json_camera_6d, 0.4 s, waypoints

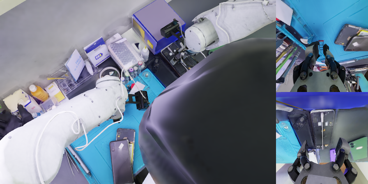R 179 -147 936, -12 14 98, 81 -56 18, 96. L -81 86 878, 0 30 95, 16 94 -30, 11. Camera 906, 0 -30 -95
{"right": {"position": [0.179, -0.147, 0.936], "rotation": [-0.578, -0.814, 0.046, 0.807, -0.563, 0.177], "gripper": 0.096}, "left": {"position": [-0.081, 0.086, 0.878], "rotation": [0.987, -0.157, 0.044, 0.163, 0.941, -0.296], "gripper": 0.011}}

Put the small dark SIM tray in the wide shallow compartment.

{"right": {"position": [0.179, -0.147, 0.935], "rotation": [-0.578, -0.814, 0.046, 0.807, -0.563, 0.177], "gripper": 0.096}, "left": {"position": [-0.129, 0.107, 0.875], "rotation": [0.891, -0.433, 0.136, 0.454, 0.849, -0.269], "gripper": 0.000}}
